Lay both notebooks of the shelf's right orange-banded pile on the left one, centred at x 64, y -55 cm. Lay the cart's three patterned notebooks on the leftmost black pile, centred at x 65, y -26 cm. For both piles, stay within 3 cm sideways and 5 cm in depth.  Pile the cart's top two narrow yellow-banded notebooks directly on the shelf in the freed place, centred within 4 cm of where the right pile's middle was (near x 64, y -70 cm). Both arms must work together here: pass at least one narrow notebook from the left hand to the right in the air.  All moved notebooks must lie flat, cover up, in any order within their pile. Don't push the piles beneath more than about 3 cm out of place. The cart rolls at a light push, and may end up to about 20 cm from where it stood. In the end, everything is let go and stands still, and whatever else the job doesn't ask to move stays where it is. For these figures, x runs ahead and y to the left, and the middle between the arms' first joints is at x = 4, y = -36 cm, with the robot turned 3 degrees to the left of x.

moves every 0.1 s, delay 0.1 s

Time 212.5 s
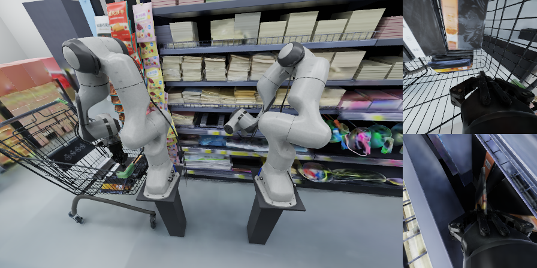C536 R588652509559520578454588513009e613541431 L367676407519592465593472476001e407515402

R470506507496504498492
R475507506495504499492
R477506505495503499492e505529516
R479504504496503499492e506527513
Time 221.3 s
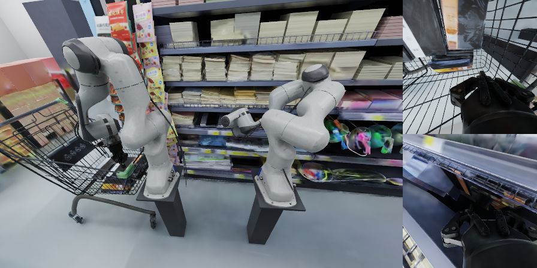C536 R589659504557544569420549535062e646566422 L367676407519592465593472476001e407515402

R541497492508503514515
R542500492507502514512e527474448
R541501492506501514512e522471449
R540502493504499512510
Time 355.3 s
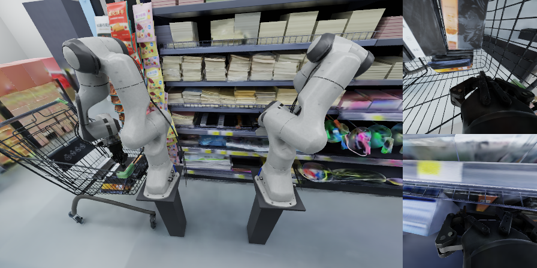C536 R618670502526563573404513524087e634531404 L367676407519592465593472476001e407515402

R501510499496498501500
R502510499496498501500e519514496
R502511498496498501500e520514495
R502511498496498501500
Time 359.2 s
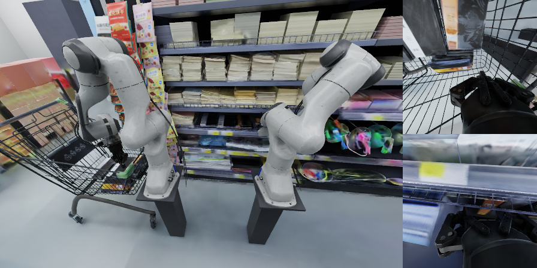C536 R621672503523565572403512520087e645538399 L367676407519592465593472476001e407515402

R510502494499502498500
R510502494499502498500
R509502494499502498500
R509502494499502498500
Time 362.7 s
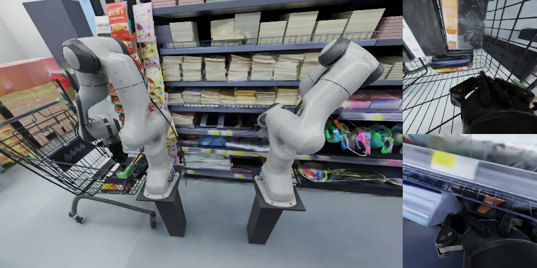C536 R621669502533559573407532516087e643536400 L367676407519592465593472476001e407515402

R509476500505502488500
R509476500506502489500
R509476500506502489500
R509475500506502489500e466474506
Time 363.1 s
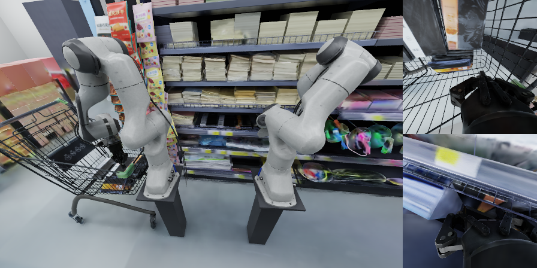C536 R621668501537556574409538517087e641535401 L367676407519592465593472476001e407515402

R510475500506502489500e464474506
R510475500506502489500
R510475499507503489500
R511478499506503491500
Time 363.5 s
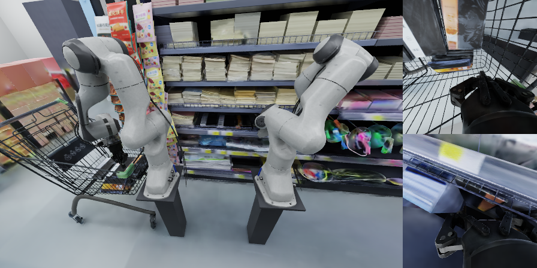C536 R621666501540552576412544517087e638533402 L367676407519592465593472476001e407515402

R511480499506503493500
R511482500505503495500
R511483500505503496500
R511483500505503496500
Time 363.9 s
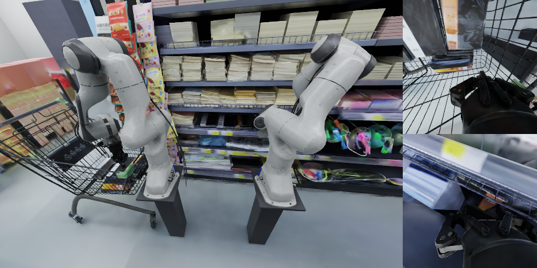C536 R621665501541550576413546517087e636532403 L367676407519592465593472476001e407515402

R511483500505503496500
R511484500504503497500
R511485501504503498500
R510487501503502498500
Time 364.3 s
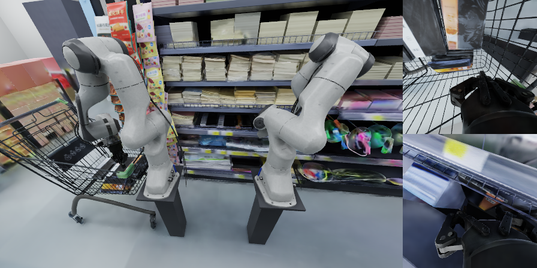C536 R621663501543548577414547519087e634530404 L367676407519592465593472476001e407515402

R509490502502502498500
R509494502
R508496503
R507497503
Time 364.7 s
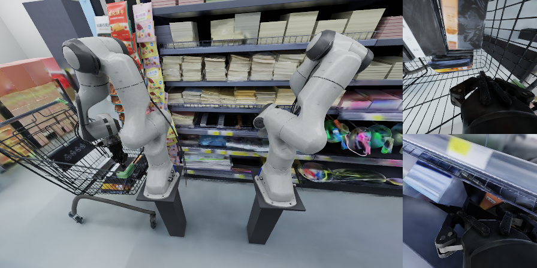C536 R622661500544547577415548520087e631528403 L367676407519592465593472476001e407515402

R507498503
R507498503
R507498503
R507498503
R507498503
R507498503
R507498503
R507498503
R507498503
R506501504500501502500
R506505505500501504500
R506507506499501506500
R507509508498501508500
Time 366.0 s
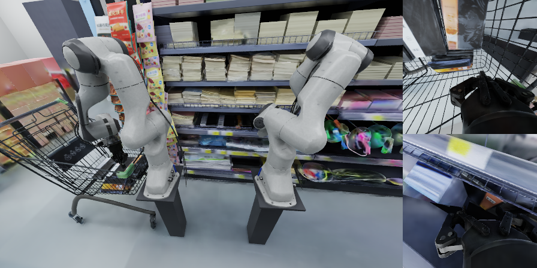C536 R622662500544547577414546521087e631528403 L367676407519592465593472476001e407515402

R507511509497500509500e508506500
R507512510496500510500e509507500
R507512510497500510500
R506511511497500510500
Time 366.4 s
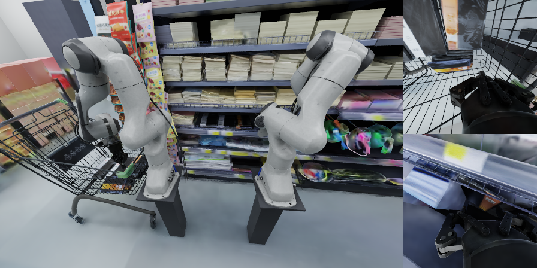C536 R623664500541552575411541520087e631528403 L367676407519592465593472476001e407515402

R506511511498500509500
R506511511498500510500
R506512511498500510500
R506513511497500510500
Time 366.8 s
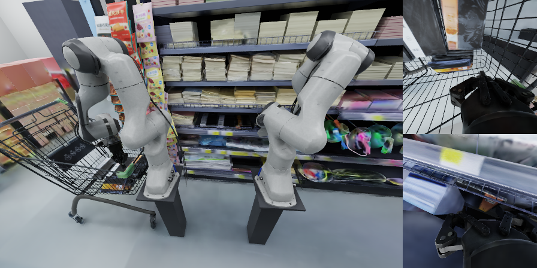C536 R623666500538556574409535521087e632529403 L367676407519592465593472476001e407515402

R505512510498499510500
R505512510498499509500
R504511509499499509500
R504511509499499509500
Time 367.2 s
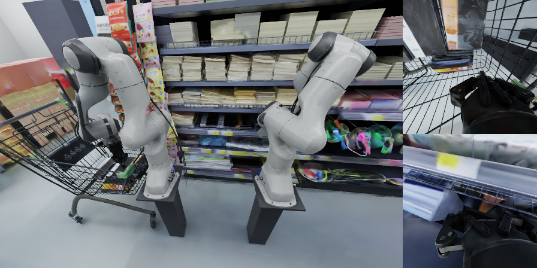C536 R623668501535560572407530521087e634530403 L367676407519592465593472476001e407515402

R504511508499499509500
R503511508499499509500
R499508508500498507500
R496505508500497506500
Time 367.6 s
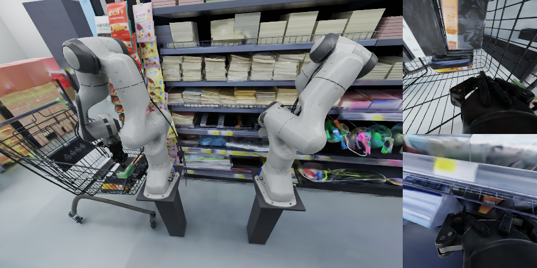C536 R623670500533562571406526522087e636532403 L367676407519592465593472476001e407515402

R492502508500497505500
R489501508500496505500
R486501508500496505500e516511496
R484500507500496506500e515511495
R482500507499496506492
R480499506499495506492
R478499507499495505486
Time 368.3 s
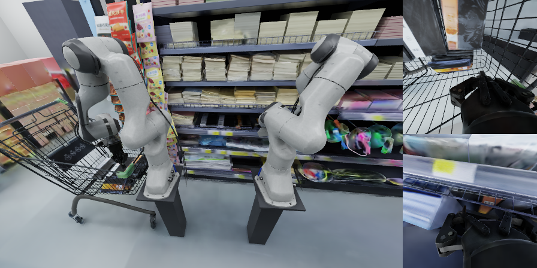C536 R622670501532563571405524521078e636532402 L367676407519592465593472476001e407515402

R481499507499496504493
R479499506499496504486
R479499506499496504490
R480499506499496504485e514510497
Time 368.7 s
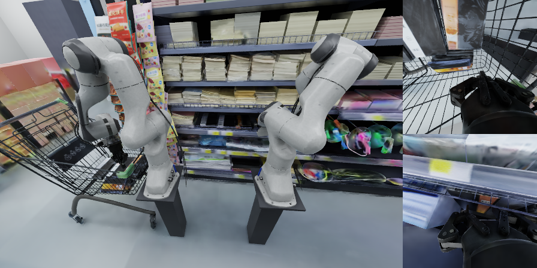C536 R620670500531563571405523521064e636532402 L367676407519592465593472476001e407515402

R482500506498496503492e514510497
R480500506498496503486
R483500506498496503493
R483500507499496503487
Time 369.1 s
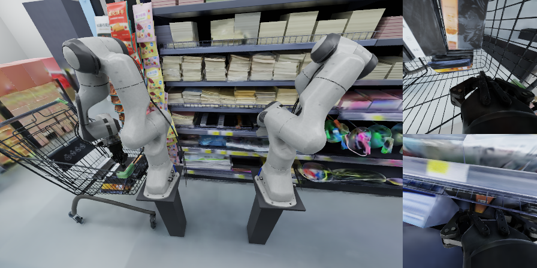C536 R618670500530564570405523520048e636532403 L367676407519592465593472476001e407515402

R487500507499496502493
R487500507499496502494
R490500507499496502500
R490500507499496502500
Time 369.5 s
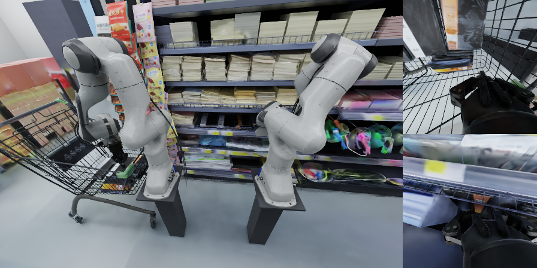C536 R617670500530564571405523520042e637532402 L367676407519592465593472476001e407515402

R490500507499497502500
R490501506499497503500
R490502504499498503500
R491503502499498502500
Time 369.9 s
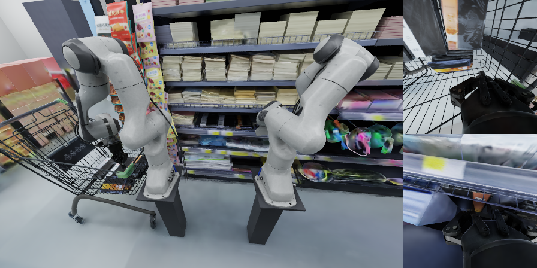C536 R616670502528565571404522518042e639534402 L367676407519592465593472476001e407515402

R494502500
R496501499
hold
hold
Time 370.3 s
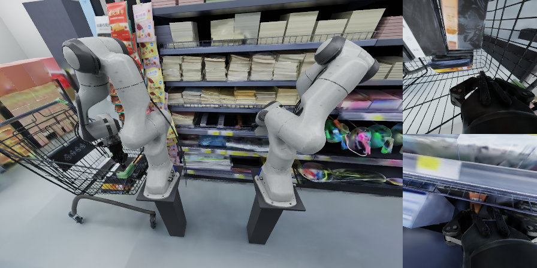C536 R614670502527566571404521517042e640535402 L367676407519592465593472476001e407515402

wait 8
R501500499
R501502499
R501503498
R502505497
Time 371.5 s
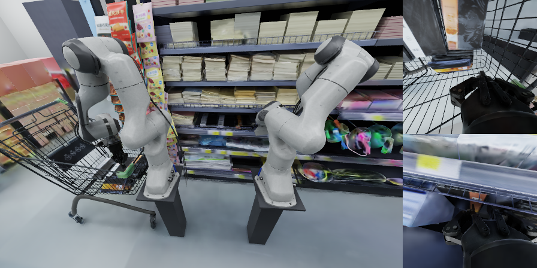C536 R615670502527566571404521517042e640535402 L367676407519592465593472476001e407515402

R504506497
R505506497
R505505497
R505505498
R505504497
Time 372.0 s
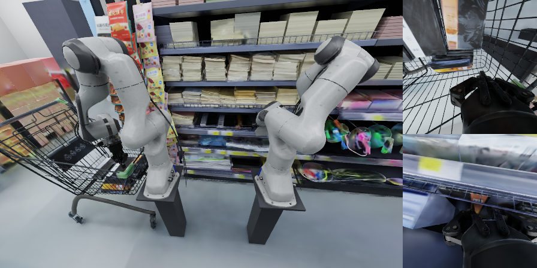C536 R616671502527566570404522517042e640535402 L367676407519592465593472476001e407515402

R507504497
R508504496500501500500e508505496
R509504496
R509504496
R510504496
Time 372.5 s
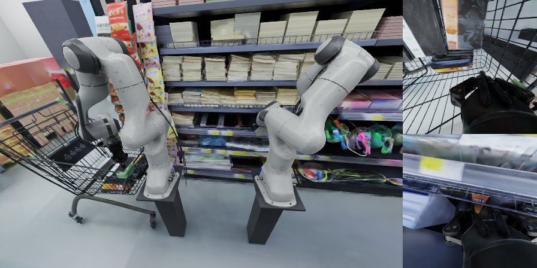C536 R616671501528566570404522517042e640535402 L367676407519592465593472476001e407515402

R510504496
R510504496
R508504496
R508504496
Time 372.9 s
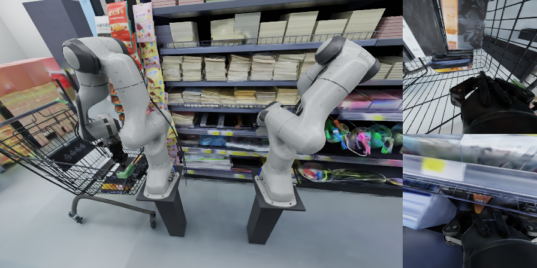C536 R617671501528566570404522518042e640535401 L367676407519592465593472476001e407515402

R508504496
R508504496
R508504496
R508504496
R508504496
R507504497
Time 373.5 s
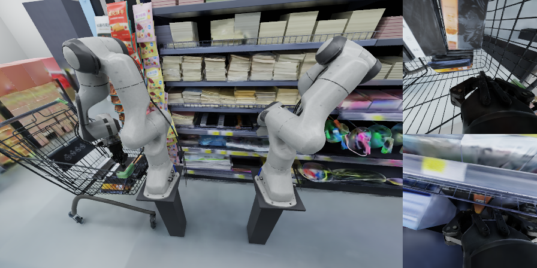C536 R617671501527565571404522516042e641535401 L367676407519592465593472476001e407515402

R507504497
R507504497
R507504497
R507504497
R507504497
R507504497
R507504497
R507504497
R507504498
R508505499
R508505500
R508506501
R508506502
R508507503
R508507503
R508507503
R508507503
R508507503
R508507503
R508507503
R508507503
R508507503
R508507503
R508507503
R508507503
R508507503
R508507503
R509505503500503499500
R510504504
R510502504500503498500
R511501504500503498500
R511499504501502496500
R511497505501502494500
R511495506502501493500
R511493507502501491500
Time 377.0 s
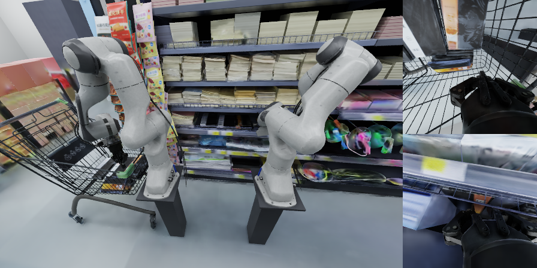C536 R617671501526565571404523515042e641535401 L367676407519592465593472476001e407515402

R511491507503502489500
R511489507504502488500
R512488507504502487500
R512486508504502486500
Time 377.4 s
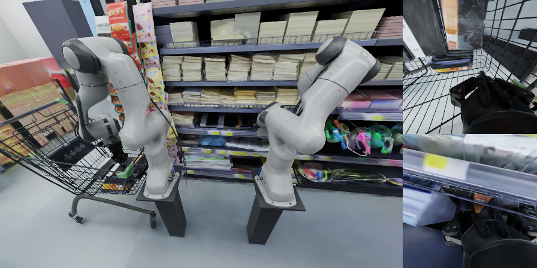C536 R617670501529563572405528514042e640535401 L367676407519592465593472476001e407515402

R512485508504502486500
R512484509504503486500
R513482508504503485500
R513481508504502485500
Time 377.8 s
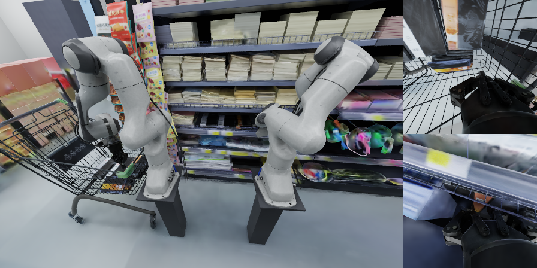C536 R617670501533560573407534514042e639535403 L367676407519592465593472476001e407515402

R513480508504502484500
R513480507504502484500
R514480506504502484500e471483511
R514480506504503484500e470484511
